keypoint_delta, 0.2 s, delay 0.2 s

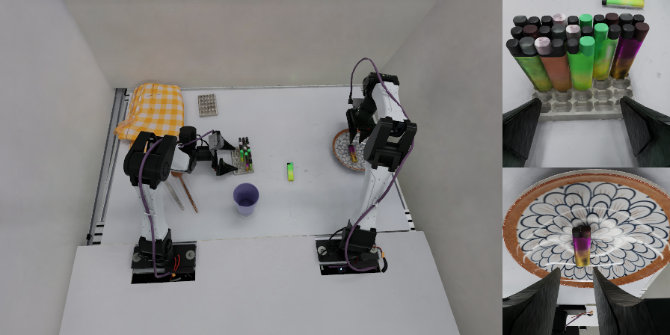R 420 846 574, -4 100 -7, 100 4 2, 33. L -55 890 513, 98 17 14, 14 0 -99, 90. Camera 917, 1 88 47, 100 -2 0

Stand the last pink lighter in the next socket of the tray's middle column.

R503496507495500518504501519 L500506496500505508497509499
